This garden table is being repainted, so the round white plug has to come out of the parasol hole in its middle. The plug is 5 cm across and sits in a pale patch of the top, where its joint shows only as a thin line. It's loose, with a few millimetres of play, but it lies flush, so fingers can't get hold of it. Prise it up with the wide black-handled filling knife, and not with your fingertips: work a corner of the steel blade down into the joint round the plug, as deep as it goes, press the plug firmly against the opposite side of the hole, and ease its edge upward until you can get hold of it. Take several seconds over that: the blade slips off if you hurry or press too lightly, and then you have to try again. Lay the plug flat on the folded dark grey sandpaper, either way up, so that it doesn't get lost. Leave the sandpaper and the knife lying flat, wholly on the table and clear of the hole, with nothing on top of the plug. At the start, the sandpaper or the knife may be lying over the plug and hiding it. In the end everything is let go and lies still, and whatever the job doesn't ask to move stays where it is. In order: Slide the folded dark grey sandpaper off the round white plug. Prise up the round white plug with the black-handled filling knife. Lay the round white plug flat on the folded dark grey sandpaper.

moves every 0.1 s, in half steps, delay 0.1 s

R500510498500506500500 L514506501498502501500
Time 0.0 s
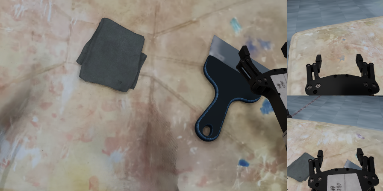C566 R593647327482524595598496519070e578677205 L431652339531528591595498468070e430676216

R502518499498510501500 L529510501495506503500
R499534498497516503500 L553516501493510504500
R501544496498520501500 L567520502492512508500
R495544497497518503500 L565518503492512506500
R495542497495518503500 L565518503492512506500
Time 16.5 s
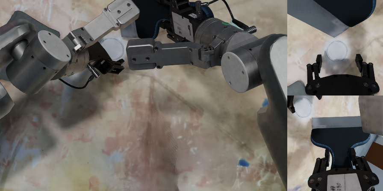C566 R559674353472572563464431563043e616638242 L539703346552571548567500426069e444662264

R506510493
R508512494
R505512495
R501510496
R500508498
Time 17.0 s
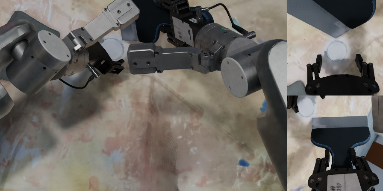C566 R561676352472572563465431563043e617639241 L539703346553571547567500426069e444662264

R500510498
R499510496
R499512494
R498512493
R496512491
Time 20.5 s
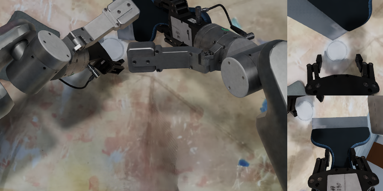C566 R559676352470571563468430564043e616639240 L539703346553571547567500426069e444662264

R498512489497498495490
R500510490497498495490
R504506493499498494490
R504506493
R500496498
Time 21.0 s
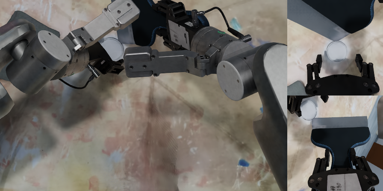C566 R559678351472573563465431564043e617639240 L539703346553571547567500426069e444662264

R499498498
R499498496
R499500496
R499500496
hold
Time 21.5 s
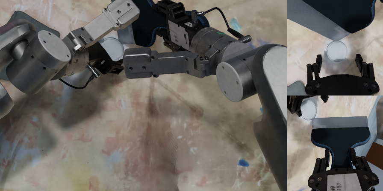C566 R559677350472572563464431563043e617639240 L539703346553571547567500426069e444662264

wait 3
R500504498
R500506500
R500508500
R500508502
R500508502
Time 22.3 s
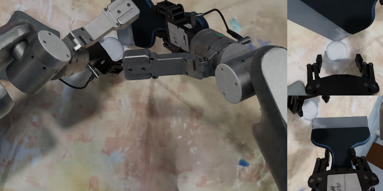C566 R559678350472573563464431563043e617639240 L539703346553571547567500426069e444662264

R500508500
R500506500497500503490
R498506500
R499506498495500503490
R497506497495500505490
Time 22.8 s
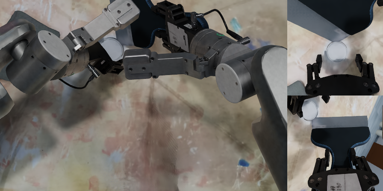C566 R559679350471572563465431564043e617640240 L539703346553571547567500426069e444662264

R497506495495500505490
R495506495495498503490
R495506495
R495506495
R495506495
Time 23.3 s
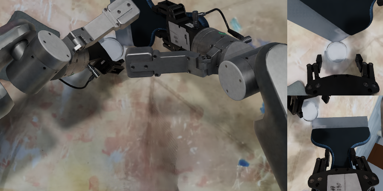C566 R559679350470573562466431565043e617640240 L539703346553571547567500426069e444662264

R495506495
R495506495
R497506497
R497506497
R495506495
R495506495
R497506495
R497506495
R497506495
R497506495
R495506495498500501490
R495506495495500503490
R495506495495500503490
R495506495
R493504494495498503490
R493502494
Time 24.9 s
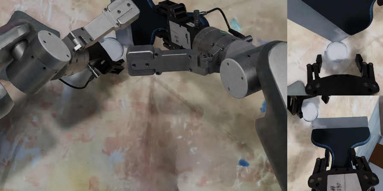C566 R560679351470573561468432566043e616640240 L539703346553571547567500426069e444662264

R493502494
R493500494
R493500494
R493500496
R493498496
R493498496
R493496496
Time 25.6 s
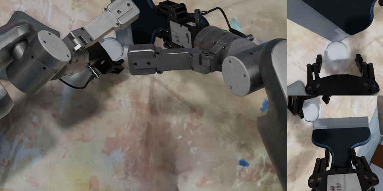C566 R560679350469574559468433567043e616640241 L539703346553571547567500426069e444662264

R493496496
R493494496
R494494499
R494494499499498504490
R494492499
R494492499
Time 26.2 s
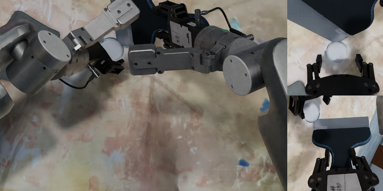C566 R560679350469575559468433568043e616639241 L539703346553571547567500426069e444662264

R494490501
R494490501
R494488501
R494488501
R494486501
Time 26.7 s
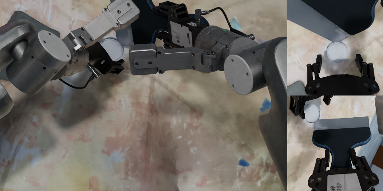C566 R560679350468575558468434568043e616639241 L539703346553571547567500426069e444662264

R494486501500500502490
R494486501
R493484502
R493484504
R493484504503498505490
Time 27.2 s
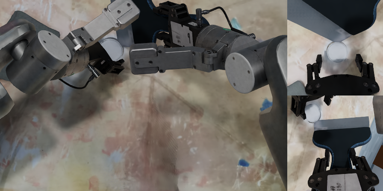C566 R560678349468576557469435569043e616639241 L539703346553571547567500426069e444662264

R493484504
R493484504
R493486502
R493484502
R493484504
R493484504501500502490
R493482504
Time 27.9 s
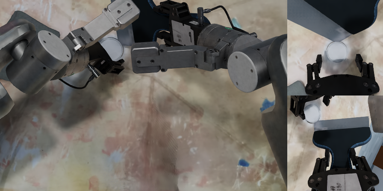C566 R559677349467576557469435569043e616639241 L539703346553571547567500426069e444662264

R491482504
R493484502
R493486502
R493486502
R493488504
R493488504
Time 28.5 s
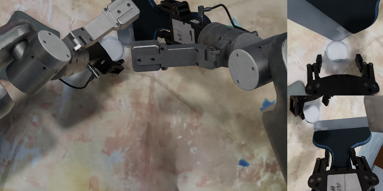C566 R559676349467576557469435569043e616639242 L539703346553571547567500426069e444662264

R493490502
R494492501
R496496501
hold
hold
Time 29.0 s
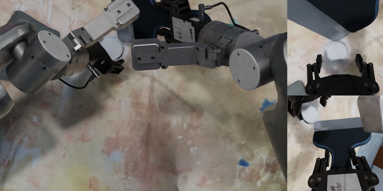C566 R559675350467575557470434569043e616639242 L539703346553571547567500426069e444662264

L505506505
L509512513
L515516514
L518516512
L518516512
L514512510
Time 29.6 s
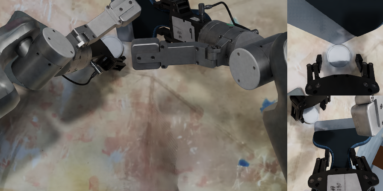C566 R559674350467575558470434569043e616639242 L541707349552571548567500426069e446661266

L509506504e503488513
L510506502500500500495e499488512
L505508505501500502495
L505512505
L508508502
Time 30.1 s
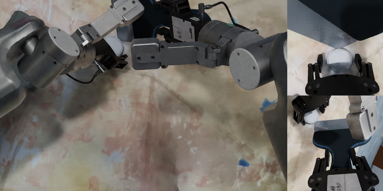C566 R559674350467575558470434569043e616639242 L542709351552571548568500426065e447659268

L508506500
L508506500
L506504499500502498460
L505502497500502500460
L501502496498500500460
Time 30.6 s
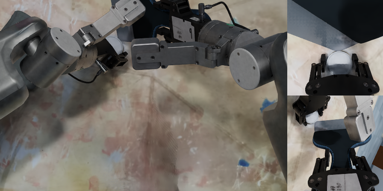C566 R559674350467575558470434569043e616639242 L543710352553570548567500426049e449658269

L500502498498500501460
L500502498500500502460
L500502498500500500460
hold
hold
